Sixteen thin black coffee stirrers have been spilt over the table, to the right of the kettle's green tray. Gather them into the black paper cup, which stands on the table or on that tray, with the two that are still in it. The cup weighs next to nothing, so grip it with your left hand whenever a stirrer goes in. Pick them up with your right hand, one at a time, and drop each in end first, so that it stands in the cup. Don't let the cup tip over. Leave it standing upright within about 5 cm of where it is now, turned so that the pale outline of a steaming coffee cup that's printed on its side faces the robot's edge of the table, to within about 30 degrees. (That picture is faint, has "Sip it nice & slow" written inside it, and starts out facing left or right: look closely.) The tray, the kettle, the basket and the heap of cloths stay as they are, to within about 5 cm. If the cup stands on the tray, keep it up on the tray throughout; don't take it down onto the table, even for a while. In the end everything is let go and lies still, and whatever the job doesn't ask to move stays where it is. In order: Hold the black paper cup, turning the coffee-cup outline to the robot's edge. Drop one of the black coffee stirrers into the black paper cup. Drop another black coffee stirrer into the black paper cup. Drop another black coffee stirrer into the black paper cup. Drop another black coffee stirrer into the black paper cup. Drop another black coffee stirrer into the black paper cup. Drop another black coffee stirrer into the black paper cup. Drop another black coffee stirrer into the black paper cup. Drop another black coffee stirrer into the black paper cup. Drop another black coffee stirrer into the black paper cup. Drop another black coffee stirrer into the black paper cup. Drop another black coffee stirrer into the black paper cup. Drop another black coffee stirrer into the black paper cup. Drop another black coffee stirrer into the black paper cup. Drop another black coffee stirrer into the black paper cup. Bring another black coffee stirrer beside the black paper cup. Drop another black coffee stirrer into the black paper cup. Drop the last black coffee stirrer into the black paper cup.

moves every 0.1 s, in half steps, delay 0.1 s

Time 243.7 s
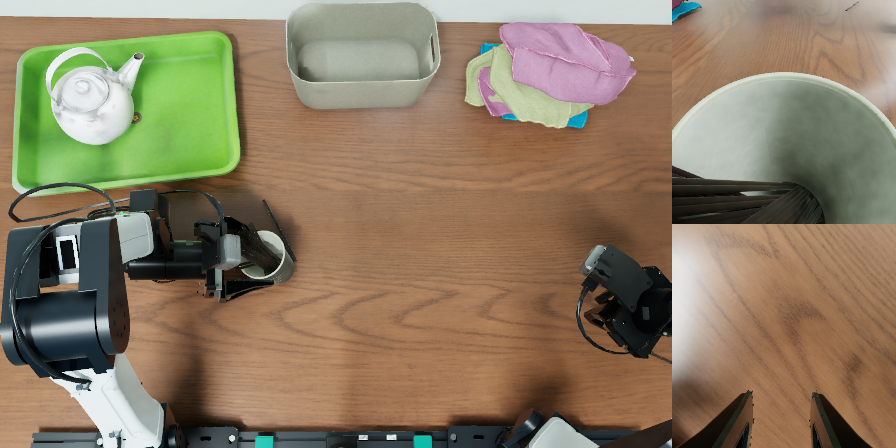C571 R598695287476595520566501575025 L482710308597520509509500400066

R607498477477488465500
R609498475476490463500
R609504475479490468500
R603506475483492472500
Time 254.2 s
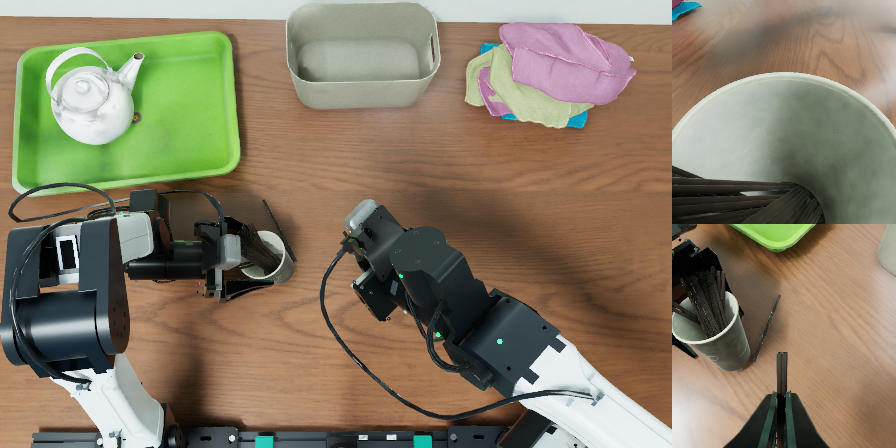C571 R509676304447561559572495569003 L482710308597521509509500400066

R415460523516512524498
R413454523516512524498
R411456521518512524498
R411458521519510526498
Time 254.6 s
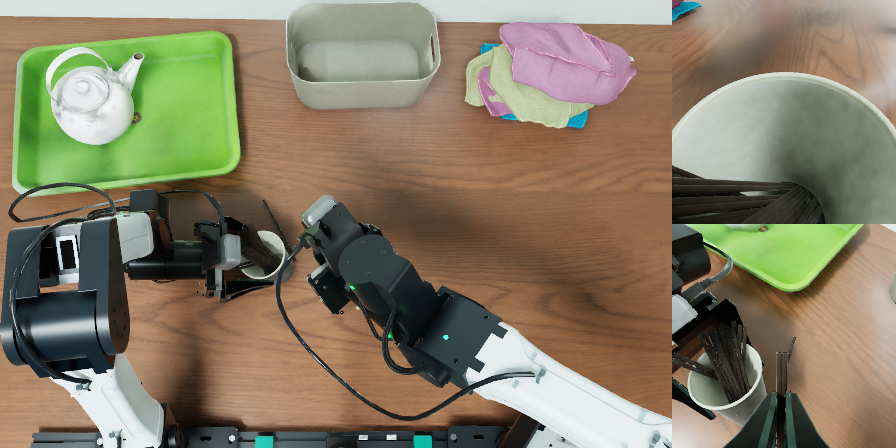C571 R495676307445552565574495567003 L482710308597521509509500400066

R411462521519510528498
R411468521519510528498
R422476516514510522498
R436486511507508513498
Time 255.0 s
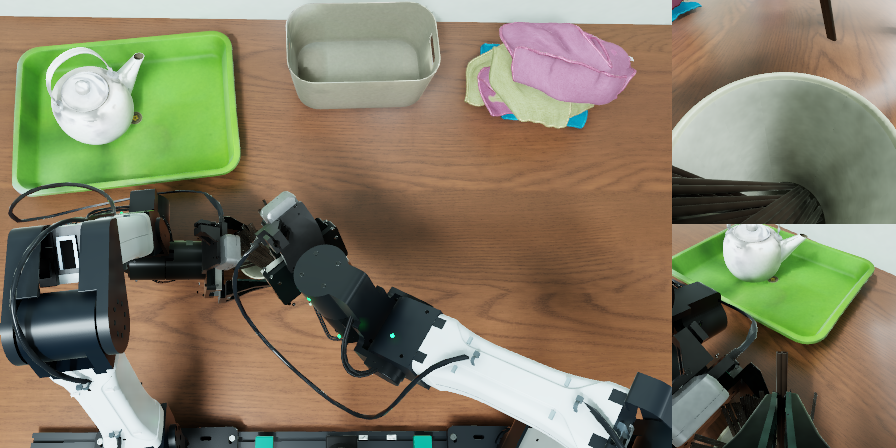C571 R482675311441538572576497564003 L482710308597521509509500400066

R463504506503506510498
R480518502505504513498
R493540493503502510498
R506574485
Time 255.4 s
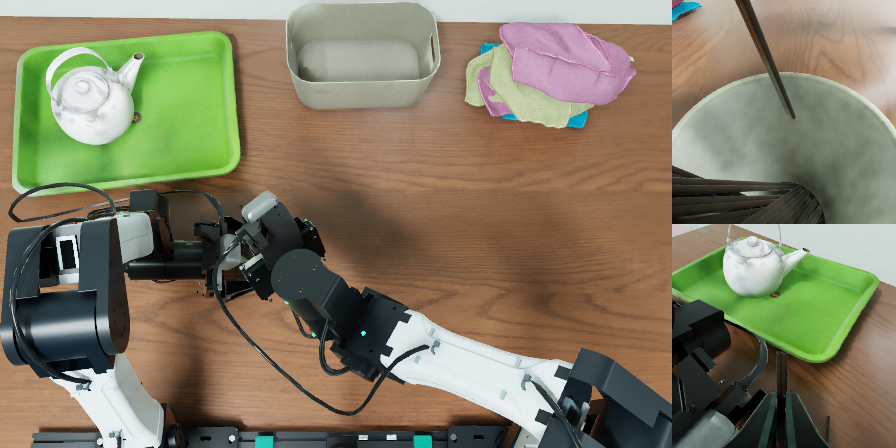C571 R476678313442532574578498562003 L482710308597521509509500400066

R508570483
R506548485
R499516488498500504516
R495502489497500506516
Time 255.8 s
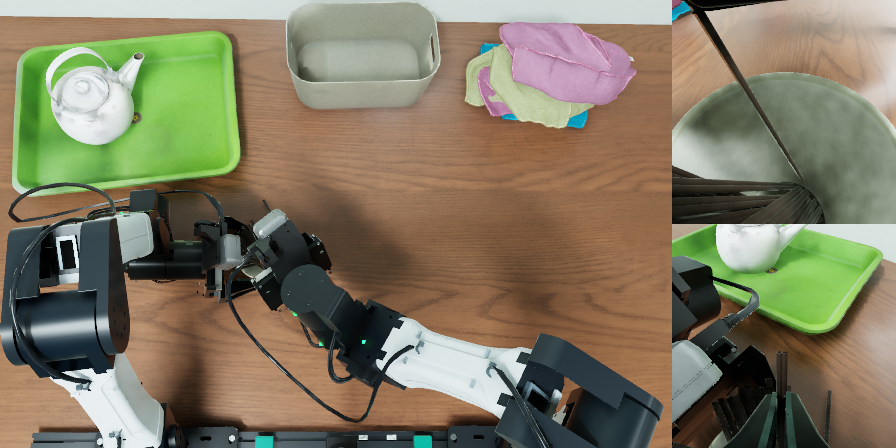C571 R479690312442534574578497562004 L482710308597521509509500400066

R493496491497500506511
R493494493
R493494493
R493494493
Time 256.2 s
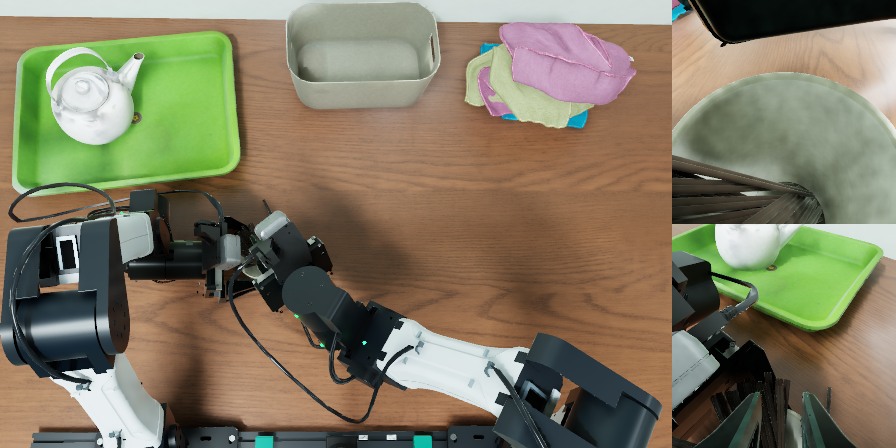C571 R479690311442534574578497562017 L482710308597521509509500400066

R513492471498496502500
R535490451496492500500
R553482437496488500500
R553464437498486504500
